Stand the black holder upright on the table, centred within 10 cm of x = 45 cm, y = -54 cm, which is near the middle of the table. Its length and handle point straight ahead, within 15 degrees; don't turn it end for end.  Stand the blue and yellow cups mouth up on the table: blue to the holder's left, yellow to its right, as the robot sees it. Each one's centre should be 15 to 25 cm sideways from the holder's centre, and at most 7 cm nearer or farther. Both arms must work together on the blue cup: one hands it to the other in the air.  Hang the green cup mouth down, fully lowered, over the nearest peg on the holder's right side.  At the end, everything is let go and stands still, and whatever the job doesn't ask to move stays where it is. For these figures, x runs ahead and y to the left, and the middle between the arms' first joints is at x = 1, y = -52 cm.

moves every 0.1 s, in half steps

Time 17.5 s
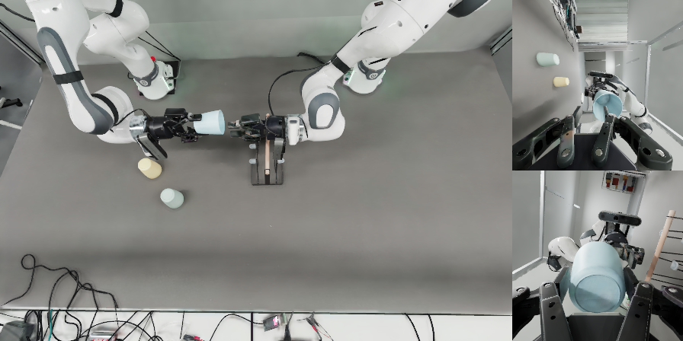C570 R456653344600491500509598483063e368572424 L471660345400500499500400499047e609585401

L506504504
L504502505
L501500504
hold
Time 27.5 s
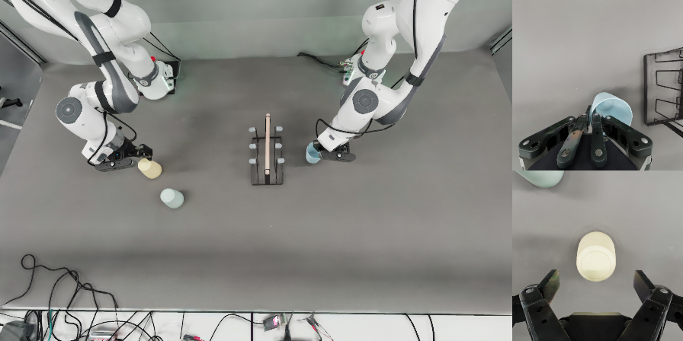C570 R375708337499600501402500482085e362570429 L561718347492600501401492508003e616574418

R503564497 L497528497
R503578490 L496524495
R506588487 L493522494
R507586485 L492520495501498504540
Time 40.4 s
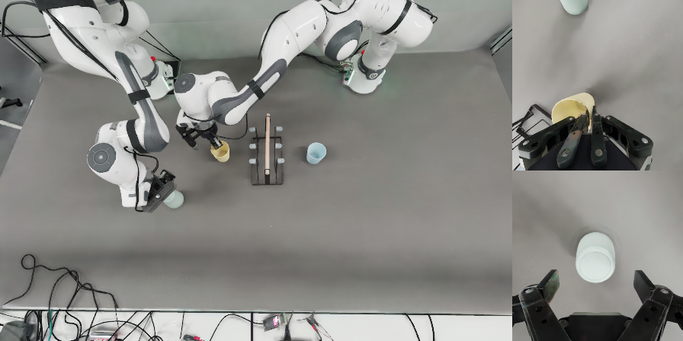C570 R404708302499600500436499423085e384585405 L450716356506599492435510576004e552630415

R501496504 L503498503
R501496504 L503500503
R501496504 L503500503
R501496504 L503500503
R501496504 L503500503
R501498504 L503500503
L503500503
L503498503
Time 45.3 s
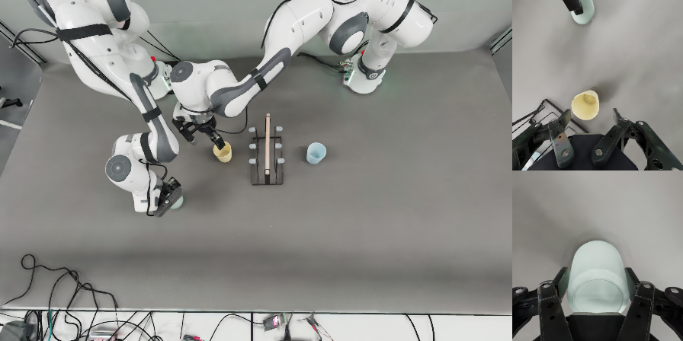C570 R405725301499600500436499423065e387591398 L452703355505600492434510574084e556620415

R500460506 L663410491504484500500
R507424512502498499490 L684416491505482502500
R510396522 L697418497505480502500
R533390543503490501490 L701420502506480504500
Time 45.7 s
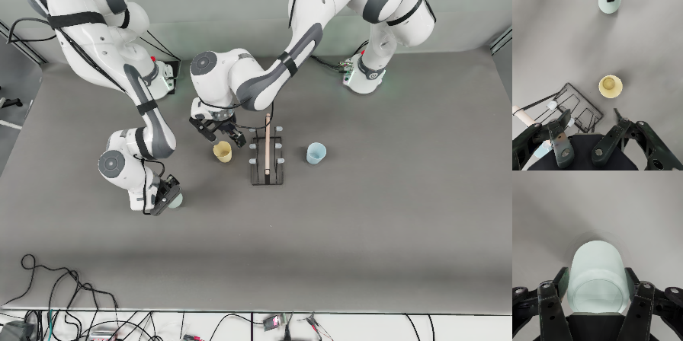C570 R407715301502600499436501423065e386587402 L474689350506600494428509569085e570598416

R553394562501484504490 L699424503504480505500
R577412587502476506490 L698432504503480508500
R593428602501474508490 L695438502503480508500
R602438609501472508490 L692446501503482509500
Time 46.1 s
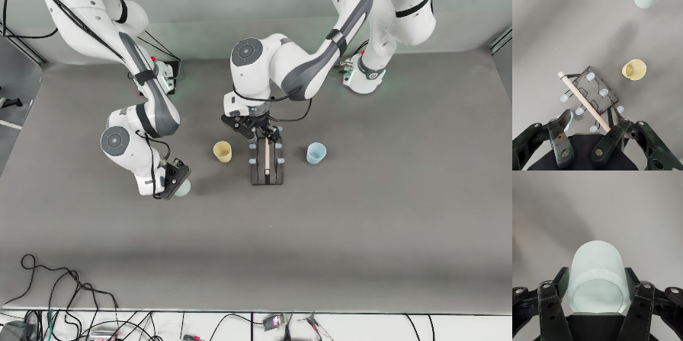C570 R421701312503600500447502415065e383580412 L501678346507600496421508561085e588581422

R605442610499472509490 L689450498503482509500
R602440609499470509490 L688456496502482510500
R598438604499470509490 L687460497502482510500
R597436601499472509490 L685464498502482510500
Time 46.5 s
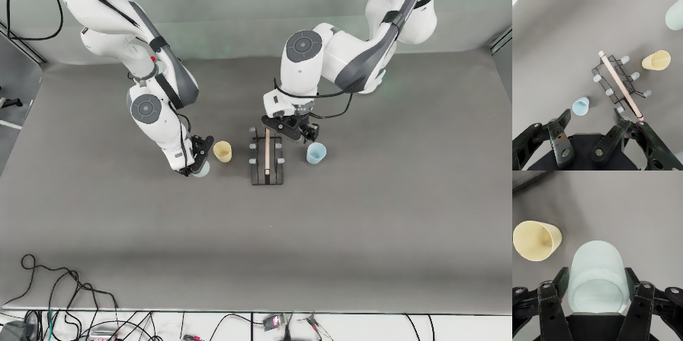C570 R441693329503600501462502407065e382576421 L529671342506600498415506553085e604572429

R597436596497472510490 L682468497502482512500
R599436594497472510490 L674470497502482512500
R600436591495472510490 L668474500500482513500
R600434587495472508490 L632480505500486511500
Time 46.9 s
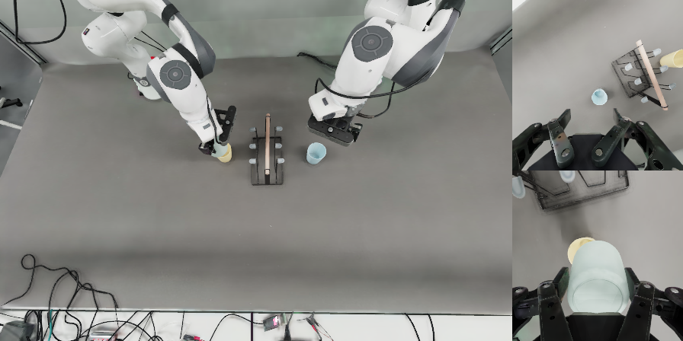C570 R459684345504600502479503402065e382574427 L556666338504600499411504545085e616568436

R603432581495474508490 L600484510501490508500
R603434577493474509490 L555492516500494506500
R604436573493474509490 L523498517
R597464554493480509490 L509502518
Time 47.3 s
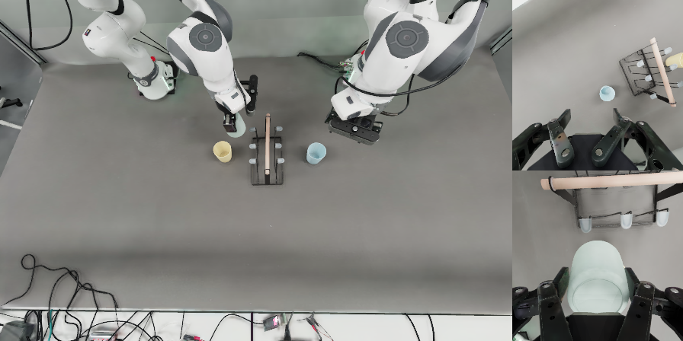C570 R477674361504600503495503400065e384573431 L565664338502600500409502541085e621568440

R590488537493486509490 L504502516
R571518508493494511490 L504502516
R556540485493498511490 L503500514
R536540472493502511490 L503500514
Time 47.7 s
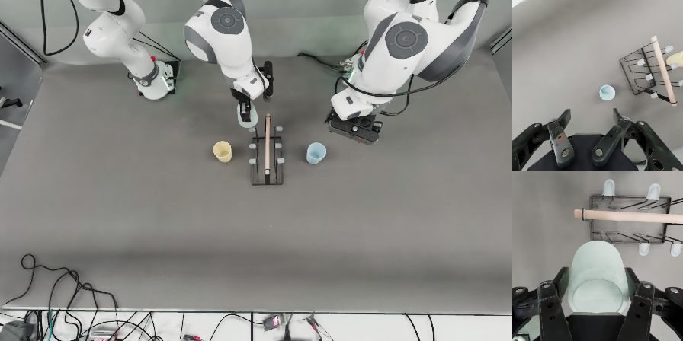C570 R487674368504600503502503400065e388574431 L565665339502600500409502541085e621567440

R522530468493504511490 L502498510
R516516468493504509490 L500496506
R511506472492504507490
R507502474492504507490 L499500496
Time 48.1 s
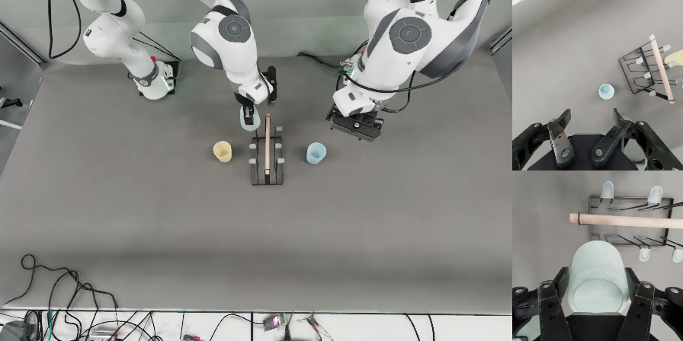C570 R488677367502600503502503400065e391576429 L566664340501600500409501541085e623567442

R505502475492504507490 L498502494
R506504481494504507490 L498504494
R504506488498504505490 L499504496
R502506493 L499502496
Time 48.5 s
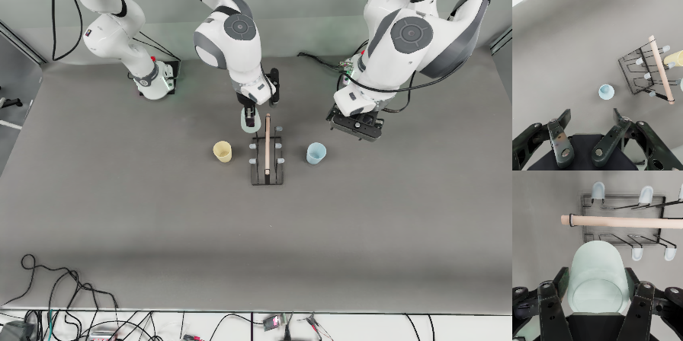C570 R489677364500600500500500400065e392577428 L566664340500600499409501541085e623567442

R498504494 L497502497
R497500497 L497502497
R496498500 L497502497
R497496503 L497502497
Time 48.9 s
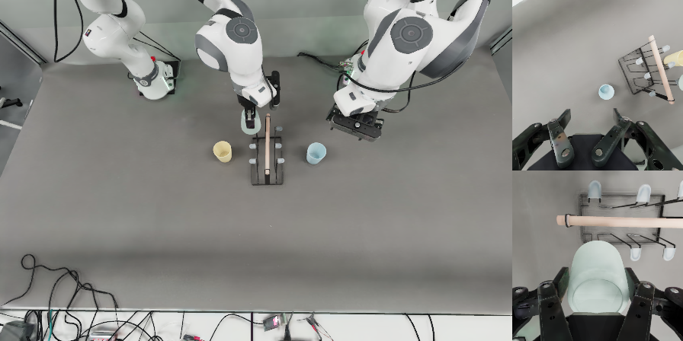C570 R489678363499600500500500400065e393578427 L566664340500600499409501541085e623567442

R498496505 L499502496
R498496505 L499502496
R497498503 L499502496
R496498501 L499502496
R496498501 L499502496
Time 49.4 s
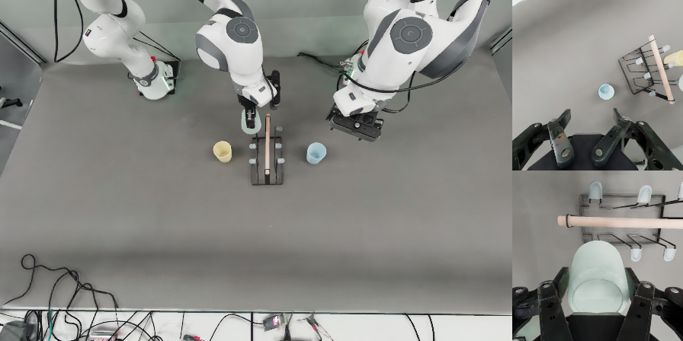C570 R489678364499600500500500400065e393578427 L566664340500600500409501541085e623567442

R496498501 L499500496
R496498501 L499500496
R496498501 L499498496
R496498501 L499498496
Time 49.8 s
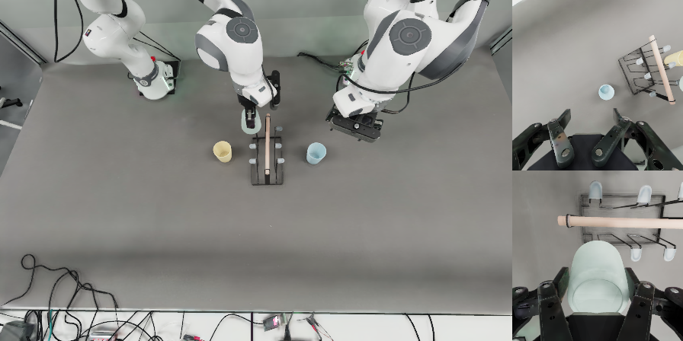C570 R489678364499600500500500400065e393577427 L566664340501600500409501541085e622567442

R496498501
R496498501
R496498501
R497500503
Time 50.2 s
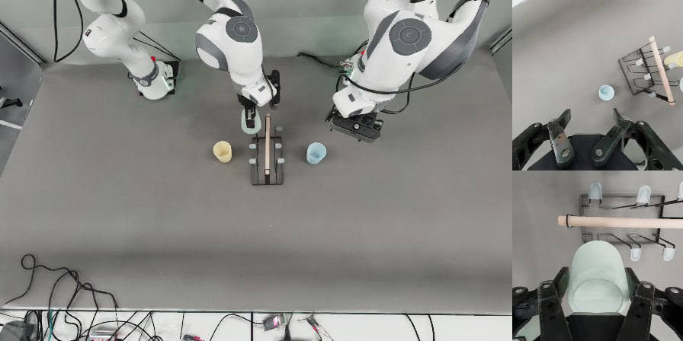C570 R489677364499600500500500400065e393577428 L565664339501600499409501541085e622567442

R497500503
hold
hold
hold
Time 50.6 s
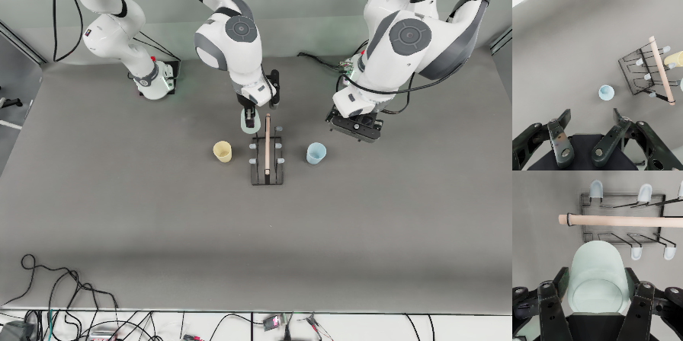C570 R489677364499600500500500400065e393577428 L565664339501600499409501541085e622567441

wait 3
R508508499
R515516501
R515530501
R517542500
R518560498
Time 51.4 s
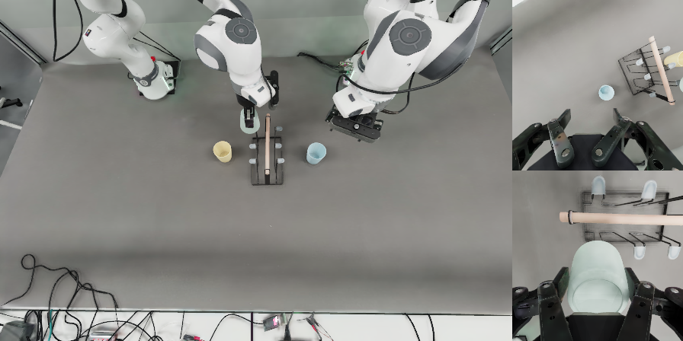C570 R488679365499600501500501400065e393577428 L565664339501600499409501541085e622567441

R519574495
R519586493
R519592493
R518592491
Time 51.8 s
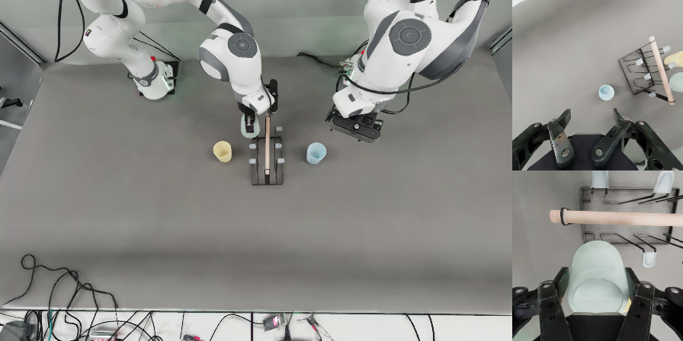C570 R488690365499600501500501400065e395579426 L565664339501600500409501541085e622567441

R518592491
R518578491
R518568491
R518554491
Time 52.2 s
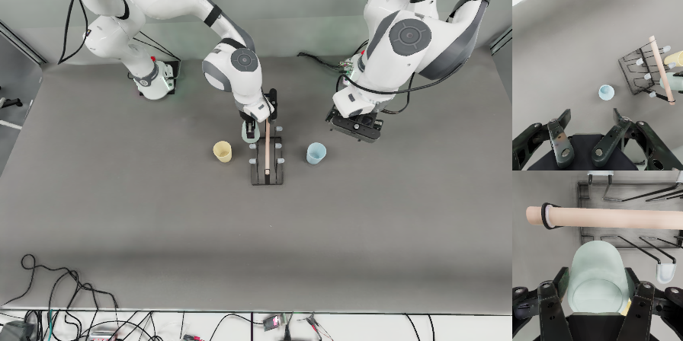C570 R488700365498600501500501400065e398581424 L565664339501600500409501541085e622567441

R518544491
R518532491
R518524491
R518518491499500496521
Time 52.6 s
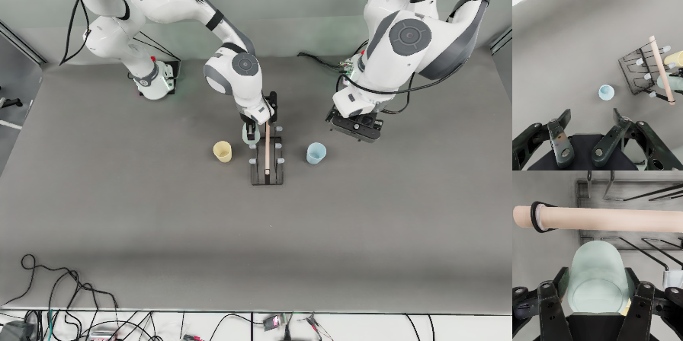C570 R488703365498600500500500400065e400582423 L565664339501600500409501541085e622567441

R517516489499500496521
R514514491499500498521
R510512492500500500515
R506506493
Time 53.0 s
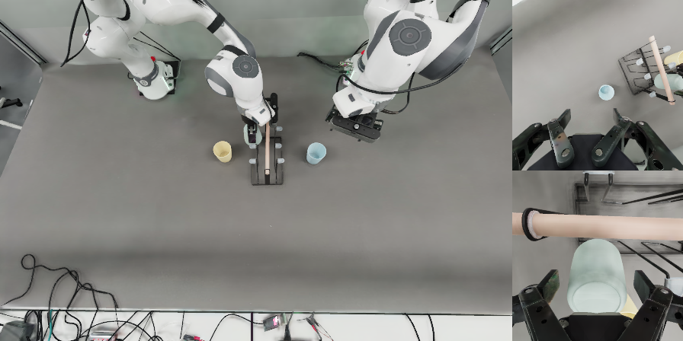C570 R489705365499600500500500400085e400583423 L565664339501600500409501541085e622567441

R507500495
R505498496
R501496497
R500498500
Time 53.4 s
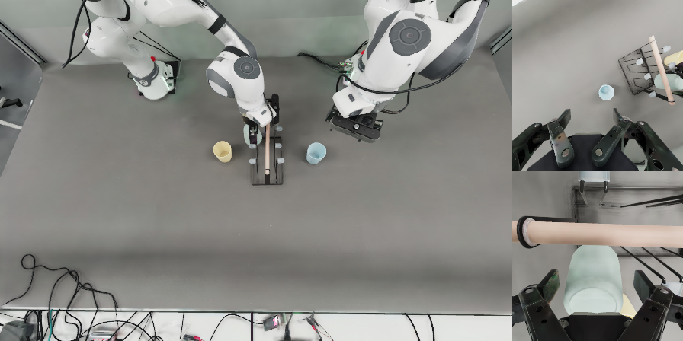C570 R491705364500600500500500400085e401584422 L565664339501600500409501541085e622567441

hold
R496500501
R496500501
R496500501
R496500501
R496486501
R496472501
R498438501
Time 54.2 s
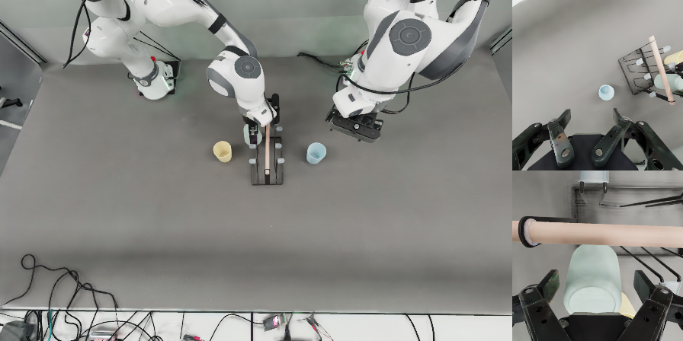C570 R491703364499600500500500400085e401583422 L565664339501600500409501541085e622567441

R497408503
R495384504
R492370507
R488388509
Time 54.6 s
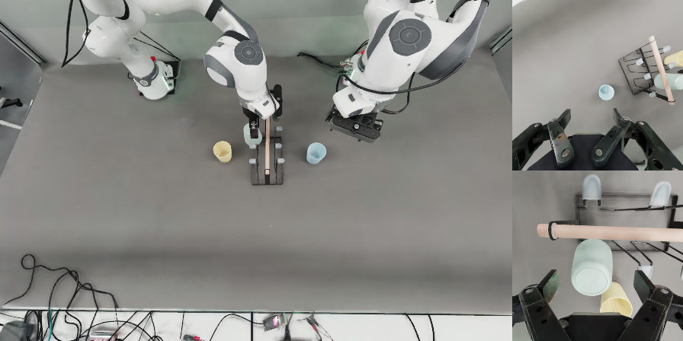C570 R492689363499600500501500400085e398581424 L565664339501600500409501541085e622567441

R489414510
R489450510
R491476510
R491490510
